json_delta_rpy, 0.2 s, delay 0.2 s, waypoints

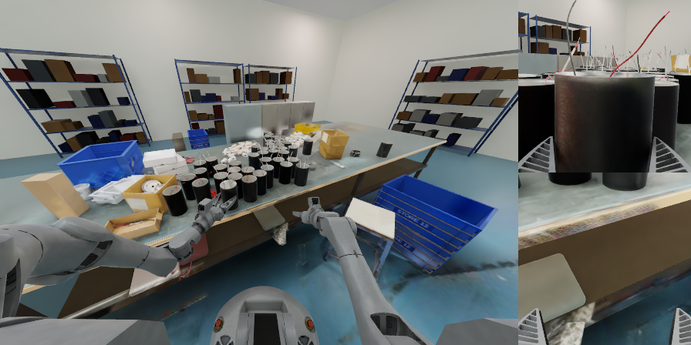R 512 -243 -3, 77 -3 -64, -3 -100 1, 118. L 534 208 106, 94 -34 -5, -34 -94 2, 87. Base. Camera -114 23 640, 87 0 -50, 0 -100 0

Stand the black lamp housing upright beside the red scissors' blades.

{"right": {"position": {"x": -0.1, "y": -0.1, "z": -0.1}}, "left": {"position": {"x": -2.2, "y": -4.5, "z": -8.5}, "rotation": {"roll": 0.0, "pitch": -0.1, "yaw": 0.0}, "grip": 0.39}, "base": {"forward": -0.3, "left": 0.2, "turn_left": 0.1}}
